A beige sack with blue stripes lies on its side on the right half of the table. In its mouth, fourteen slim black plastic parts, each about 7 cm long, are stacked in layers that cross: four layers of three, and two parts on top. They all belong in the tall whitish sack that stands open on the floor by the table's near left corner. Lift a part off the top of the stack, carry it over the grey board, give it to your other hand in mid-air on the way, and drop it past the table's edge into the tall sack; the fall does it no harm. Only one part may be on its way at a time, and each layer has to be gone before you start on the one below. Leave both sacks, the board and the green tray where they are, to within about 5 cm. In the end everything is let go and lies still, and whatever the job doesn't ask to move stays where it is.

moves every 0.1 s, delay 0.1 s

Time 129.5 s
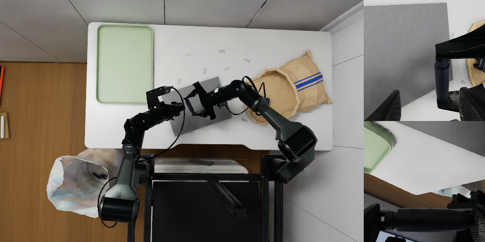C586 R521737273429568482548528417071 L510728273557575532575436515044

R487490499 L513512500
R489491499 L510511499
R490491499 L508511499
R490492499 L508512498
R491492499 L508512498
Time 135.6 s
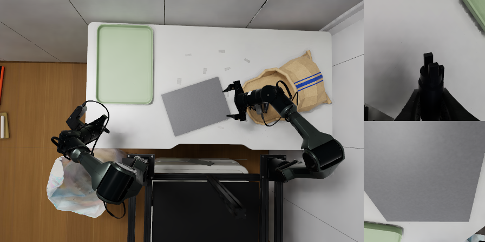C586 R564747276453588496517505401099 L430746251519596520565472571015

R532510504500509490500 L465505468493490506490
R532510504500508490500 L466505466492490506490
R532510504501508490500 L467505465492490506490
R532510504501508490500 L468505464493490506490
R532510504500508490500 L469505462493490506490
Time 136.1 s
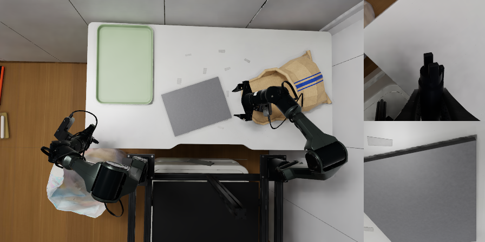C586 R575750277463593498506501400099 L418749239510599513557484581015

R532511504500508491500 L470505461493490506490
R532511503500508491500 L472505461492490506490
R532512503500508491500 L473505460492489506490
R531511503500508490500 L475504459493489506490
R531512504500508490500 L475504458493489507490
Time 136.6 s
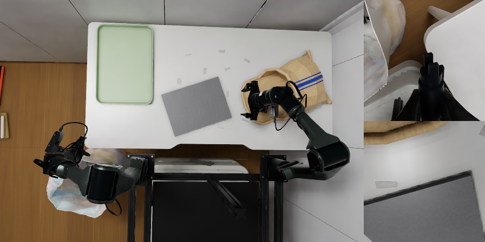C586 R586753278474597499493498400099 L407753223502600504546496589015

R531513503500508490500 L476504457493490507490
R531515503500508491500 L477504457492490506490
R531516502499507491500 L479503456493491506490
R530518501499506492500 L480503455493491506490
R529518501499504493500 L482503456494492505490
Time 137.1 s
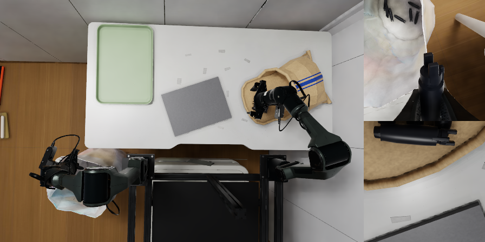C586 R595756279483599501483498402099 L400755209495600496535505593015

R526517500499503494500 L483502459495493504490
R521514500500501496500 L486501468496495503490
R517513499500501497500 L489500473497497503490
R514511499 L490500476498498502490
R513511499500499497500 L491499477
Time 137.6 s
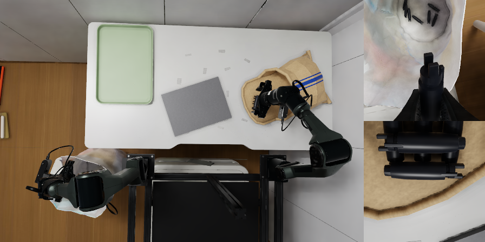C586 R601760280487599501477498403099 L395757196492599491528511595015

R512510498500498497500 L492499480
R511509498500498497500 L493499483
R509508498500498498500 L494499487498499502490
R509508498 L494498488
R509508498 L494498487
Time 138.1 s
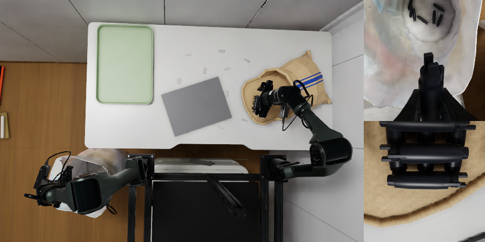C586 R603761280488599501477498403099 L394758191492599491528511595014

R509509497 L494499486
R509509497 L494499486
R508508497 L494498489
R507507498 L495497491
R506507497 L496497493
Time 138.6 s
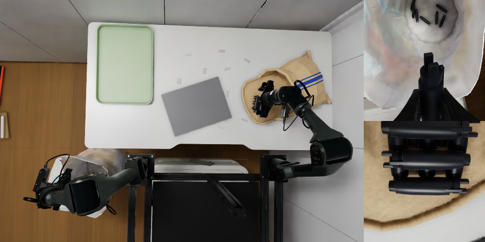C586 R604761280488599501477499403099 L393758189491599490527512595014

R506507497 L497497494
R506506498 L497498494
R505505498 L497498494
R504503499 L497498495
R502502499 L498498497
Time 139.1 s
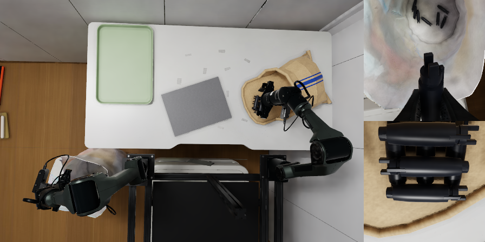C586 R605763280489599501478498402099 L392758188491599490527512596014

L499499498
hold
hold
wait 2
R500503500 L500500500500500500531
R499507500 L500500500500500500531
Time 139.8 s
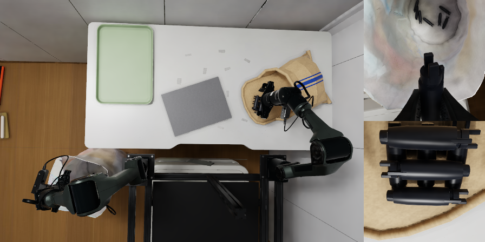C586 R606763280489599501478499402099 L392757187490599489527513595018

R499511501 L500500500500500500522
R498512501 L500500500500500500505
R498511501
R497510500
R497508500
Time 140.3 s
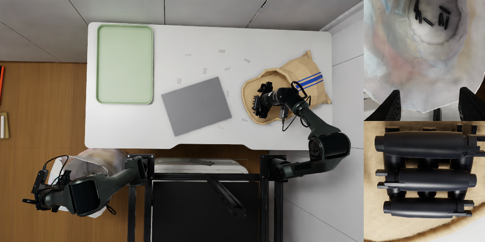C586 R606768280490599501479499402099 L392757187490599489527513595044

R496508500
R496508501
R496507500
R497504500
R497501500
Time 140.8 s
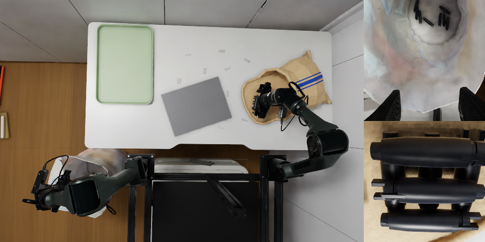C586 R606771280490600501479499402099 L392757187490599489527513595044

R496500500
R496500500
R496500500
R497499500
R498499500
hold
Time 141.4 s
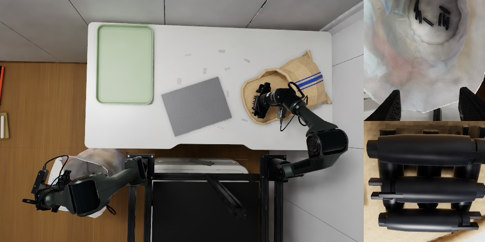C586 R606771280490599501479499402099 L392757187490599489527513595044

hold
hold
R500500500500500500460 L502499508
R500500500500500499460 L504498515
R500500500500500500460 L508496527501501499500
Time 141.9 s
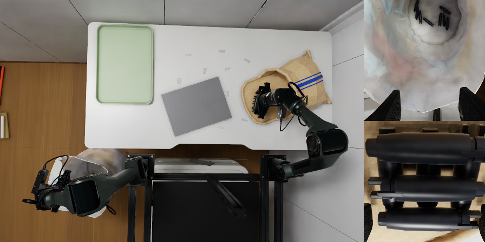C586 R605771280490599501479499402078 L392757187490599489527513596044

R500500500500501500460 L512494537502502498500
R501500500500500500460 L515493542503503497500
R501500500500501500460 L518492544504504496500
R500496500 L521493545505505495500
R500492500 L522493545506506494500
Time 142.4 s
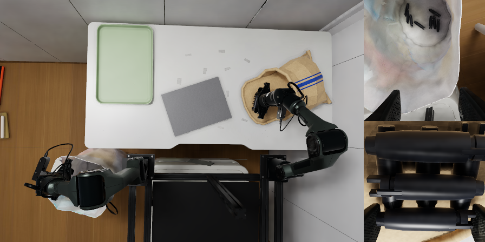C586 R605771280490599501479499402071 L394754201490599491532512594044

R500483500 L523493544507506493500
R500475500 L524493544508507493500
R496469501500499500490 L526493543508508493500
R492467502501498501490 L527492543508509493500
R486470501502497502490 L528492542507509493500
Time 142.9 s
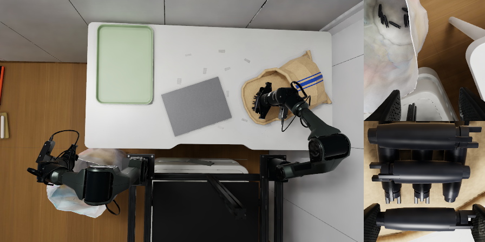C586 R604765279489599500478497402071 L400751218496600500542501591044

R482472500502496503490 L529492542507509492500
R477477500502494505490 L531492540507509492500
R474479500502493507490 L532492539508509492500
R471482500503492509490 L534491538508509493500
R469484499503491509490 L535491537507509493500
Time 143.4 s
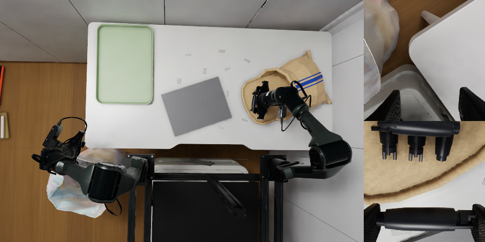C586 R595757278483598500486498401071 L410747235504599510554489584044

R468485499503491509490 L537491536507509492500
R468485499504491510490 L538491535507509492500
R468484500504491510490 L539491533507509492500
R468484500504491510490 L541491531507510492500
R468484501504491510490 L542491529507510492500
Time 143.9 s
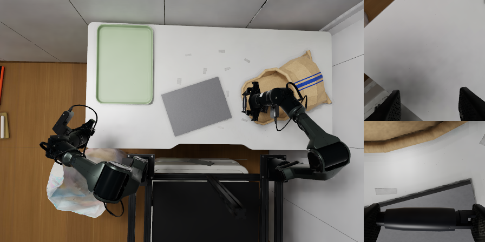C586 R584754277472596500497499400071 L421744247512598517562479576044

R468485501504490510490 L543490528507510492500
R468485500504490510490 L544490526507509492500
R468486499504490510490 L545490525507509492500
R468487499503491509490 L547490523507510492500
R468488499503491509490 L547490521507510492500
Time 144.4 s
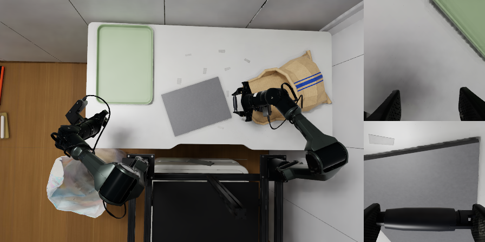C586 R571749276459591500511505401071 L436740259523594524570467564044

R468489499502491509490 L548490519507510492500
R467489498502490510490 L549490517507510492500
R467489498502490510490 L550490515507510492500
R467488497502490510490 L550490513507510492500
R468488497502490510490 L550490511507510492500
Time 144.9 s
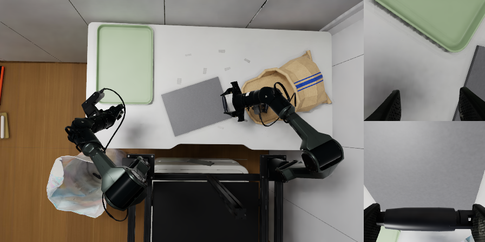C586 R558746276449586497522510403071 L453736267533590529575456550044

R468488497502490510490 L550490509506510492500
R468488497502490510490 L550490508506510492500
R467488497502490510490 L551490507506510492500
R467488497503490510490 L550490505507509493500
R468488497503490510490 L549490504507508493500
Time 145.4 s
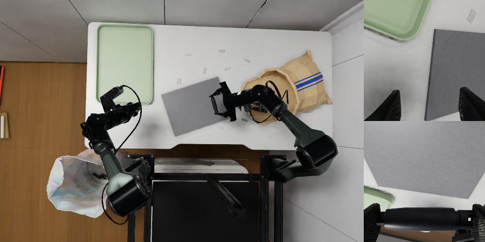C586 R547744275440580493532516407071 L469733270543585530577448537044

R468487497502490510490 L548491503507508493500
R468487497502491510490 L548491502506508493500
R468487496502491510490 L548491501505507494500
R468487496502491509490 L547491500505506494500
R468487496502491508490 L547492499504504495500
